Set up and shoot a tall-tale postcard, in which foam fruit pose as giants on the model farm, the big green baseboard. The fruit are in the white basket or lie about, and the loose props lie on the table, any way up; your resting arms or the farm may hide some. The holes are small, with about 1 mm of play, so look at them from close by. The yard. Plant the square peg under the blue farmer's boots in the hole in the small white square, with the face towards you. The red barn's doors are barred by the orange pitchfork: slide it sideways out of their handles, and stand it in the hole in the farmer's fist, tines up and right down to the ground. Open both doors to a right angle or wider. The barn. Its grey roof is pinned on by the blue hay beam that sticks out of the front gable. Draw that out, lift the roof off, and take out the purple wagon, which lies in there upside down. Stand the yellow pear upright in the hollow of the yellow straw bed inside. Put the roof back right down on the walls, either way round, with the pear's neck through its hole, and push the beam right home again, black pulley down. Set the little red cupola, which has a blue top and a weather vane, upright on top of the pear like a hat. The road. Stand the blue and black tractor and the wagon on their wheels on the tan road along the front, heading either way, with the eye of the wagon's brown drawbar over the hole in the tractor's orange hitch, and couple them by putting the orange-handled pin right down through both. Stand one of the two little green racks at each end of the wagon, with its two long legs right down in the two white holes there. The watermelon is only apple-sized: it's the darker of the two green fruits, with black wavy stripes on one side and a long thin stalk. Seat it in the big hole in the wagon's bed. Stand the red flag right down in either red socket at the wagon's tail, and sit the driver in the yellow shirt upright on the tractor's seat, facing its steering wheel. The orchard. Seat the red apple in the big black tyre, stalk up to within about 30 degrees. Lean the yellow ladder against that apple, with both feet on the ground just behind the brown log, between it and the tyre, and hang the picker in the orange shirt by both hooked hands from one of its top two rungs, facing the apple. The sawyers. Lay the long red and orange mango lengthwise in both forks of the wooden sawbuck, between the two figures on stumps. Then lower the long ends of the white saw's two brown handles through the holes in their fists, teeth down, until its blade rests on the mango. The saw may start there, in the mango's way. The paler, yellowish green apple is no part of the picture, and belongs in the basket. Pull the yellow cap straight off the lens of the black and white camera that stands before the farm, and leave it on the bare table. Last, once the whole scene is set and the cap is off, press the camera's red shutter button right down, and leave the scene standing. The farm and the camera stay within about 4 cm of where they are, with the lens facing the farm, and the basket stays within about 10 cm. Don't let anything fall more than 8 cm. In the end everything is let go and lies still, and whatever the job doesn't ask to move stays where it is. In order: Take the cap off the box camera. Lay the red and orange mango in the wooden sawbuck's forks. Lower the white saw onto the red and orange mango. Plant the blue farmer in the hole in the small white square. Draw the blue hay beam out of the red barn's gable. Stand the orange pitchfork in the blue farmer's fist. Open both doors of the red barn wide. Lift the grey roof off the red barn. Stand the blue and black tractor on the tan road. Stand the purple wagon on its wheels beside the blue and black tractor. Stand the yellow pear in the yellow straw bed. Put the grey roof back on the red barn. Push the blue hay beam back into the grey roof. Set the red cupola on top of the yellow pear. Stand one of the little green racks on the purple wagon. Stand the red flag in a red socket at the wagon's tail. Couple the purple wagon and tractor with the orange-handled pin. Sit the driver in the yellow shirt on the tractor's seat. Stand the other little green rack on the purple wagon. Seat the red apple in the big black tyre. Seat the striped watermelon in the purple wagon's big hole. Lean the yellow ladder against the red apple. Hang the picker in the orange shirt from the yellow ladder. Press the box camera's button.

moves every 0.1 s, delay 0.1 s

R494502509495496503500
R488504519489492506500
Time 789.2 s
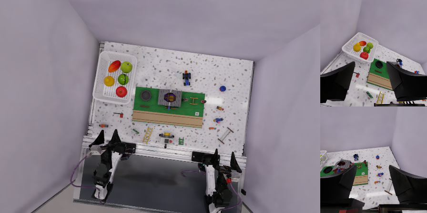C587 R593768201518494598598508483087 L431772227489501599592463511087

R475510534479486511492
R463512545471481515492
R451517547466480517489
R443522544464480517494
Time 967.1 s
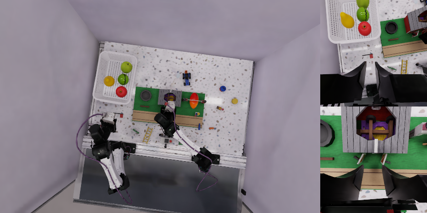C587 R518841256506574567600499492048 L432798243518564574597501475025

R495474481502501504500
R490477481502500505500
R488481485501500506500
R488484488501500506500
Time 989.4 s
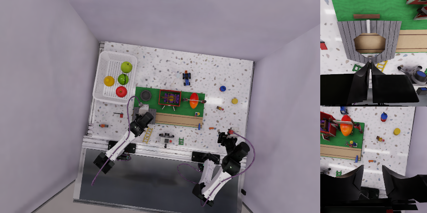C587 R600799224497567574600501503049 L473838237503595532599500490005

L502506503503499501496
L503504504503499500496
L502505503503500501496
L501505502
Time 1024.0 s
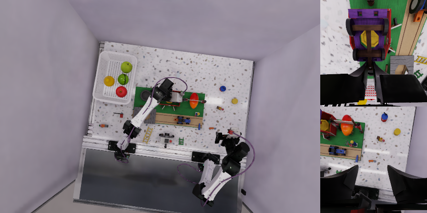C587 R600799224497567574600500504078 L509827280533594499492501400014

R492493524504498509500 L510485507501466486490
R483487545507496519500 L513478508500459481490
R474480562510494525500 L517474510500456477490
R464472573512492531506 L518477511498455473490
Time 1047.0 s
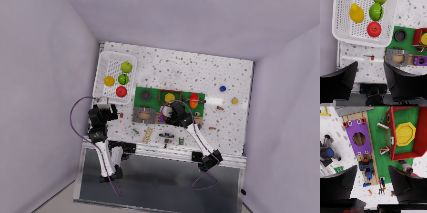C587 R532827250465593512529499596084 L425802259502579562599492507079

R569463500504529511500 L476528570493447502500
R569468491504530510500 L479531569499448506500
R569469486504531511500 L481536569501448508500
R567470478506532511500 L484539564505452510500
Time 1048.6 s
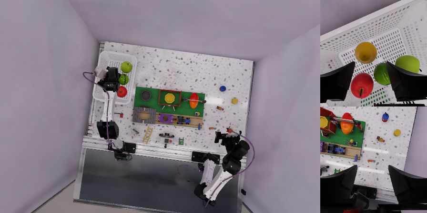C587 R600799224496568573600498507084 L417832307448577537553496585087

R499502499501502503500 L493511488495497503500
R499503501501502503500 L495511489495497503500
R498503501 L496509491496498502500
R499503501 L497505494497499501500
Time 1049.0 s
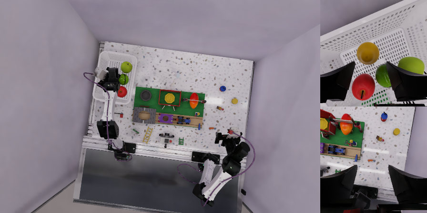C587 R600799224497568574600499505084 L415834306445576534551498586087

R499502501 L499502494
R500501502 L500500496
R500499502 L500499497
R501499503
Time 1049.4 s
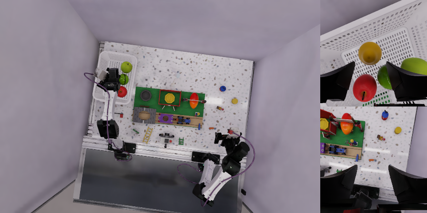C587 R600800223496568573600501504084 L415835305444577532551501586087

R501498503
R501498502
R501498502
hold
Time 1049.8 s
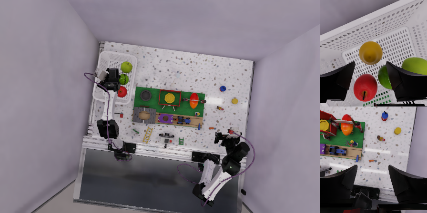C587 R600800224497567574600502503084 L415835304444577532551502586087

L500498501
L501498501
L501498501
L501498501
L497504503
L494510505500501500500
L493513505
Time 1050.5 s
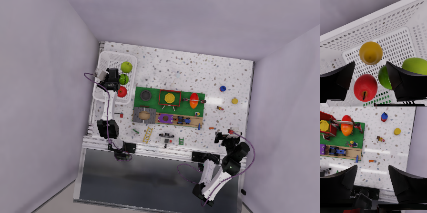C587 R600799224497567574600501503084 L414836304444577531551502586087

L494514507
L497514508
L499514508
L500514508
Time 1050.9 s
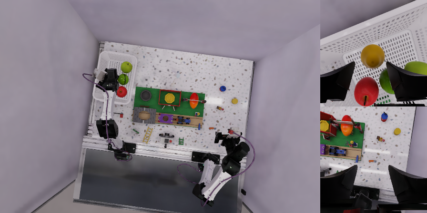C587 R600799224497567574600501503084 L412837304444576531549501587087

L499515507
L498516507
L498517507
L498518507
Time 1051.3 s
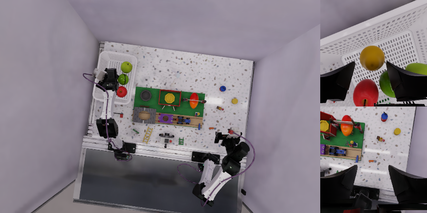C587 R600799224497567574600501503084 L411839305443576531549501587087

L498518508499503499500
L499517508499503499500
L499516508499503499500
L500515508499503499500
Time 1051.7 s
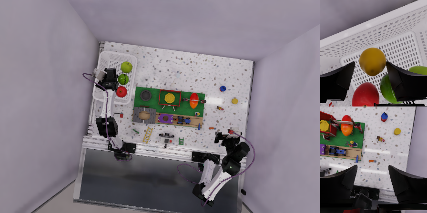C587 R600799224497567574600501503084 L410842306443576531549502587087

L500514507500503499500
L500514507500503498500
L501512506500503498500
L502511506500503499500
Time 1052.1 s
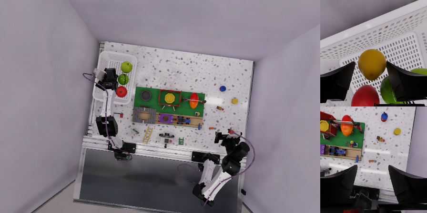C587 R600799224497567574600501503084 L409843306443576531549502587087

L503510506499503499500
L503510505499503499500
L503510505499503499500
L503509505499503499500
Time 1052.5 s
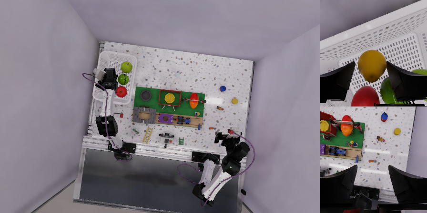C587 R600799224497567574600501503084 L409844306443576531549501587087

L503507505
L503504504
L502500504
L501497504
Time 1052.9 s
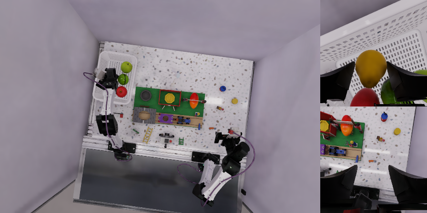C587 R600799224497567574600501503084 L409847307445577530551503586087

L500496503
L500496502
L500497502
L500497502
L500497502
L500497502
L499497502
L500497502
L500497501501500500477
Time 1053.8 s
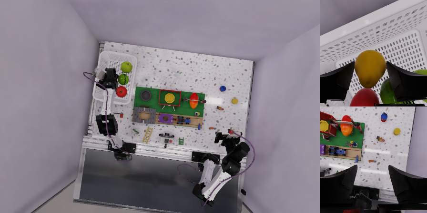C587 R600799224497567574600501503084 L409847307445577531551502586087

L500498501501500500477
L499499500500500500484
L500499500500500500491
L500499500500500500491
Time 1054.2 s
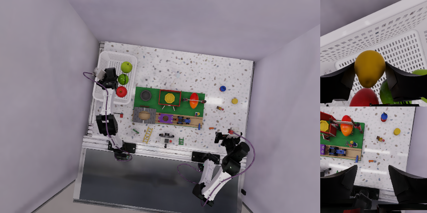C587 R600799224497567574600501503084 L409846307445577531551502586074

L500499500500500500491
L500489500
L500478499
L500465498
L500458495
L501452492
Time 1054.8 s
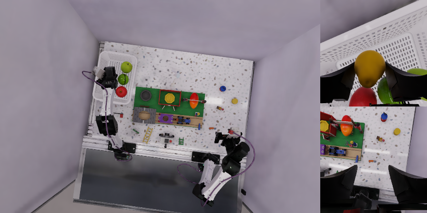C587 R600799224497567574600501503084 L409842309445577532551501586074

L501448491
L501447489
L501449487
L502458485
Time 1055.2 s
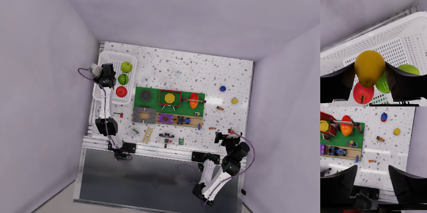C587 R600799224497567574600501503084 L409829311445576533551500586074

L502466485497500500490
L501474485497500500490
L501479487
L500485488
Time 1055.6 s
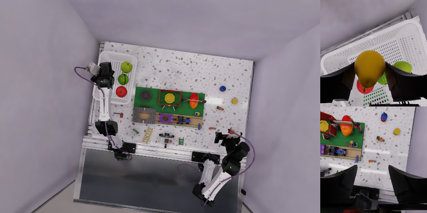C587 R600799224497567574600501503084 L409820310445577533551500586073

L500489490
L500492491
L501492492
L501491493
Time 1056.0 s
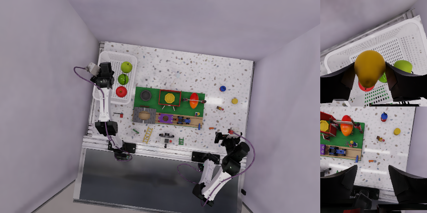C587 R600799224497567574600501503084 L409819309445577532551502586073

L500491493
L500491494
L500491496
L500494498
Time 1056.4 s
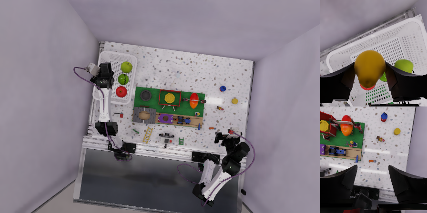C587 R600799224497567574600501503084 L409818308445577531551502586073

L500498499
hold
L500503500
L500503500
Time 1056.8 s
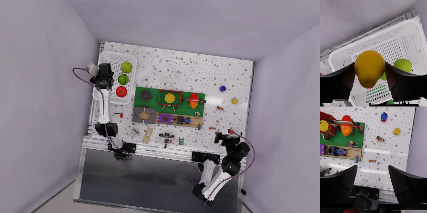C587 R600799224497567574600501503084 L410816307445577532551501586073

L500503501
L500503500
L500502500
L500502500
L500502500
L500503500
L513496503499504500490
L525490506499508500490
L550482508499515500490
L570478511499522499490
L584486508498527499490
L589494504496529499490
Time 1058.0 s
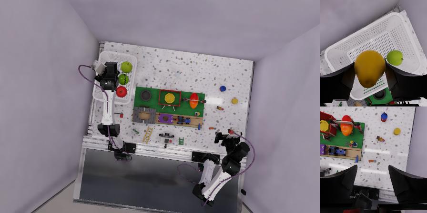C587 R600799224497567574600501503084 L423809310449576541562499579073

L587502497495529500490
L586501494496529500490
L586499491497530500490
L586497488498530500490
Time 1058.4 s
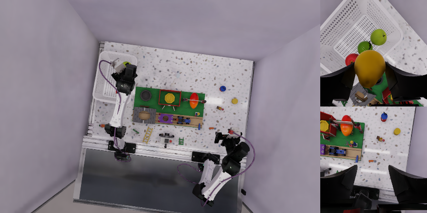C587 R600799224497567574600501503084 L450808309463577552582501558073

L585495483499530500490
L585492480500530499490
L584490476501530499490
L583488473502530498490
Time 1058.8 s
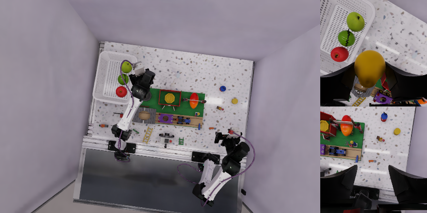C587 R600799224497567574600501503084 L475808303478579558595504531073

L581491469503530497490
L580493466504530497490
L574508465504529497490
L568525465503527497490
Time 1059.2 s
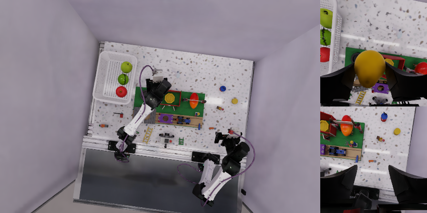C587 R600799224497567574600501503084 L499808293495579562600504503073

L554537470502522497490
L545539477503519496490
L534530486504514495490
L528520491505511494490
